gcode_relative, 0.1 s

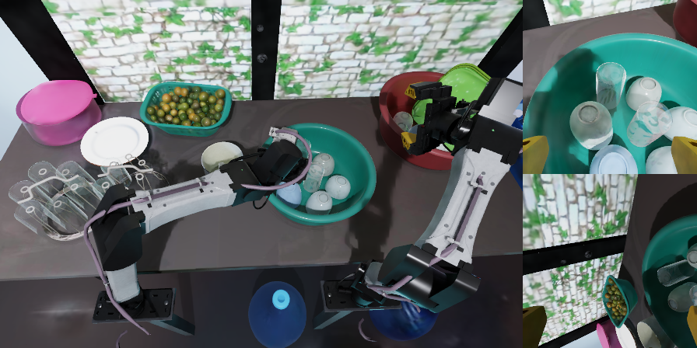R 318 -391 374, 84 24 -49, -48 -11 -87, 93. L 321 -119 220, 76 -39 -52, -41 -91 8, 79. Camera -147 -27 854, 55 -3 -84, -4 -100 0

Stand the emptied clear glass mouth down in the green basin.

T1 G91 G1 X0.0 Y0.0 Z0.0 A0.0 B0.0 C0.0 S93.7
T2 G91 G1 X-3.2 Y12.4 Z1.9 A-0.6 B-0.3 C-0.2 S80.5
